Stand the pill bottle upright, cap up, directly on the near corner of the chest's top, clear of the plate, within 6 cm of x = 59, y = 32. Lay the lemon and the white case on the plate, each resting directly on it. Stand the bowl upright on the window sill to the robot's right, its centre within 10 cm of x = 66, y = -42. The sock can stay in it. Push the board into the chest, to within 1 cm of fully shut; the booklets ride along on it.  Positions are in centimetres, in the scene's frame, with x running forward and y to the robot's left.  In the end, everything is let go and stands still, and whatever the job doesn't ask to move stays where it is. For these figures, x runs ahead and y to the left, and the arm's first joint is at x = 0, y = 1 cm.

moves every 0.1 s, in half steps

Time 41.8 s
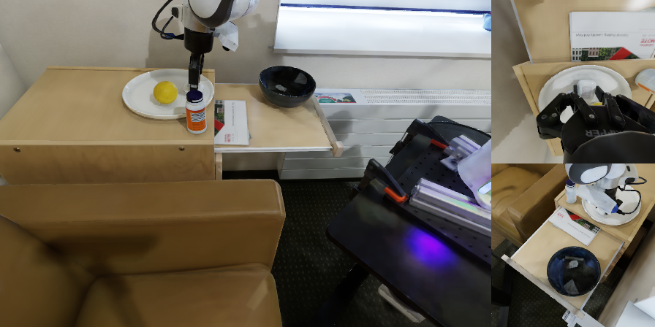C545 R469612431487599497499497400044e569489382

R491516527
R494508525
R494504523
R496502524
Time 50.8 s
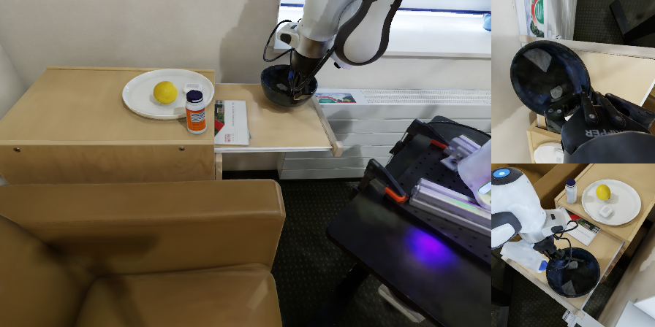C545 R544614429497598519515519403009e588457375

R502382500
R507356497
R513352492
R518360487
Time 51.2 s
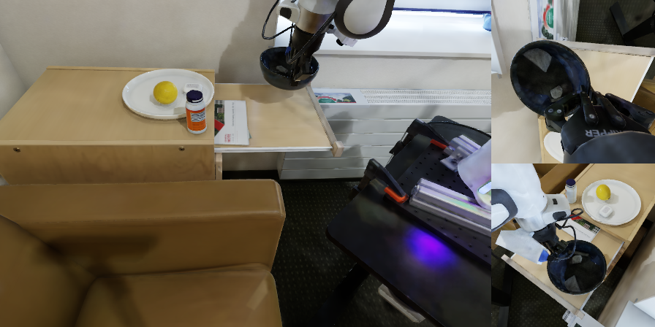C545 R542599431497598520514520403009e597449371

R519390481
R520418479
R517448481
R515468482
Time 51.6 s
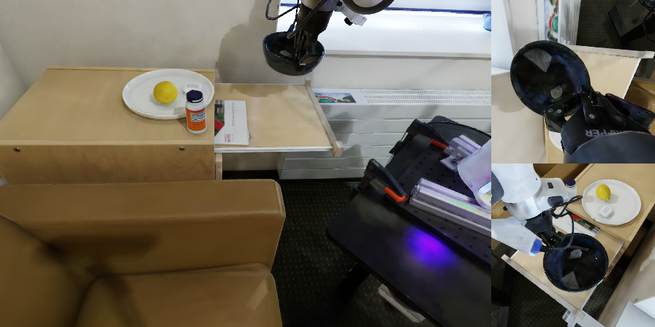C545 R543589430497598520514520403009e603443365

R512478486
R510480487
R508478489
R506478491
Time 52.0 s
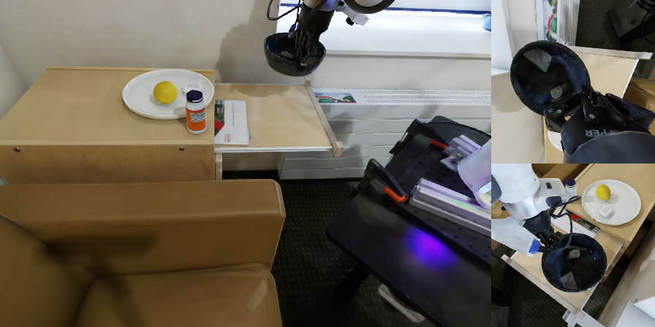C545 R544589429497598519515519403009e604442364

R505478493
R505482495
R505488495
R503496496
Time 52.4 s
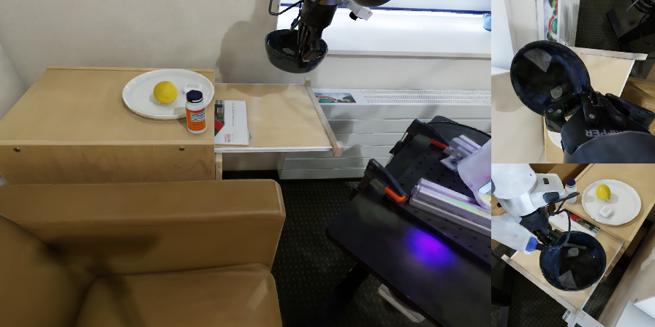C545 R544586429497598519515519403009e606441363

hold
R498504502
R498504502
R497504504
R497504504
R497504504
R497504504
R497504504
R497504504
R509504520
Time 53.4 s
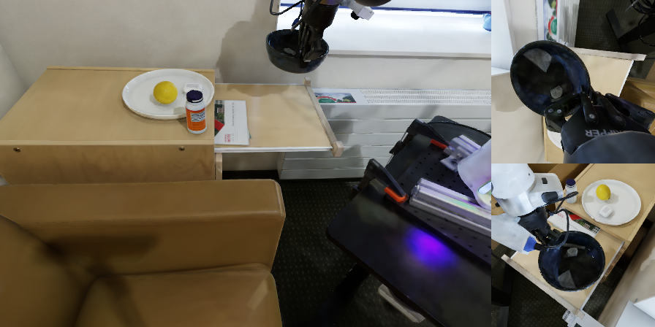C545 R545586428497598519515519403009e607441362

R522502538
R547500571
R563496600500498500491
R575494622
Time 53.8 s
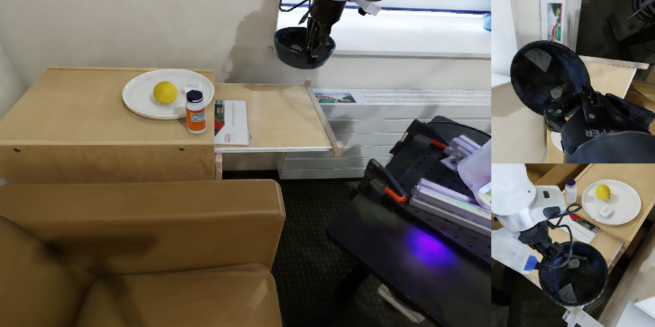C545 R553585437497598518515518403009e609441365

R579494633500496502491
R579496635
R577500632
R573502632498496500491
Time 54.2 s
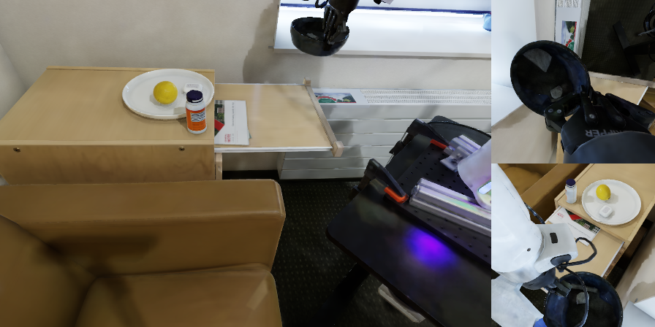C545 R568584457496598518516518403009e613443372

R569502633496496499491
R565502636496494499491
R564502640496494501491
R561504644
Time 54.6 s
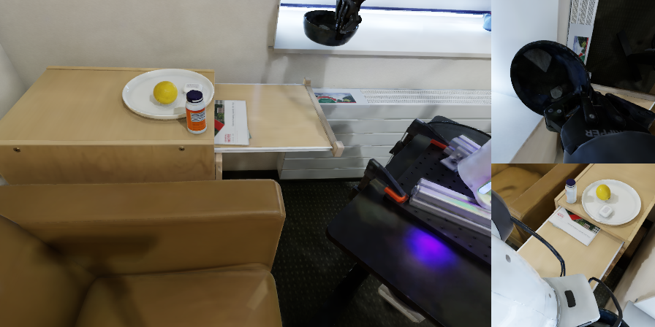C545 R581582476496599516518517403009e616447380

R561506646
R561510648
R559510648498496502491
R551524634
